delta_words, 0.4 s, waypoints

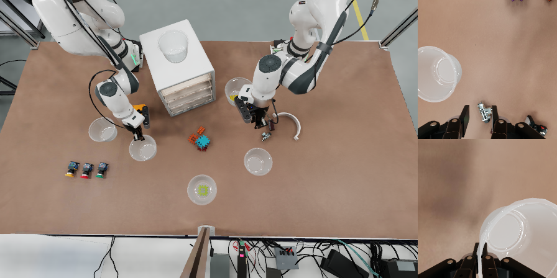R -380 985 330, 7 96 -26, 25 -27 -93, 7. L 201 852 352, 5 98 -18, -33 19 92, 34. Camera 1050, -2 95 31, 100 2 0

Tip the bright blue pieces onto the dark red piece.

R tipaway 0 close 1 L left 20 up 3 away 36 ccw 20 tipright 2 close 1
